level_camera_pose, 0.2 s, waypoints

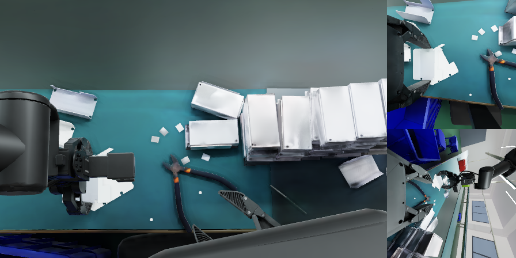R 29 718 23, -76 25 60, 62 0 78, 69. L -220 843 84, 1 100 0, 5 0 -100, 99. Camera 836, 0 97 22, 100 0 0
R507680256424525560562500578069 L445711271501600500505500400099

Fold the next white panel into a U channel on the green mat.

R507680256424525560562500578070 L444710270500600499505499400088
